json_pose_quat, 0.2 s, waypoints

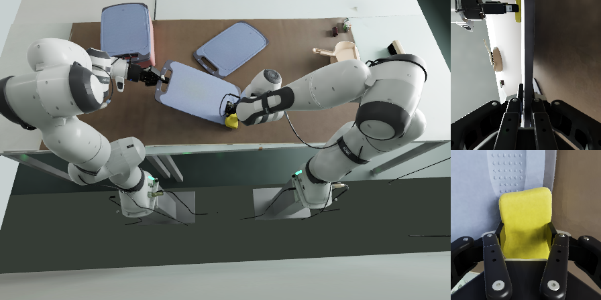R 265 -47 33, 6 36 -93, -19 -91 -37, 51. L 406 250 138, -1 -92 -40, 7 40 -91, 9. Camera -289 23 1041, 36 -2 -93, -4 -100 1
{"right": {"position": [0.265, -0.047, 0.033], "rotation": [0.188, -0.977, 0.102, -0.013], "gripper": 0.051}, "left": {"position": [0.406, 0.250, 0.138], "rotation": [0.014, 0.030, 0.836, -0.547], "gripper": 0.009}}

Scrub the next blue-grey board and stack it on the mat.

{"right": {"position": [0.267, -0.045, 0.014], "rotation": [0.183, -0.978, 0.097, -0.012], "gripper": 0.011}, "left": {"position": [0.405, 0.251, 0.140], "rotation": [0.014, 0.029, 0.836, -0.548], "gripper": 0.000}}
